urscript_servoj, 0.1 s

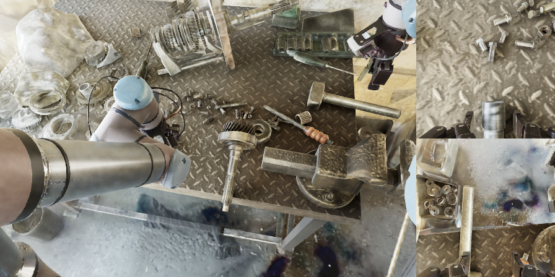R joints 86 -61 76 -102 -94 -87, 681 -238 185, -4 -5 -100, -99 11 4, 56. L joints 72 -74 131 -158 -82 -204, 504 326 19, 21 7 -97, 13 -99 -4, 54. Camera 78 30 781, 50 17 -85, 21 -98 -7
servoj([1.5061, -1.0675, 1.3211, -1.7842, -1.6337, -1.5171]) # right
rq_move(93) # right
servoj([1.2627, -1.2917, 2.2947, -2.7651, -1.4389, -3.5567]) # left
rq_move(98) # left

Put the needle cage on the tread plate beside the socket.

rq_move(91) # right
servoj([1.2652, -1.3028, 2.2909, -2.7513, -1.4422, -3.5552]) # left
rq_move(97) # left
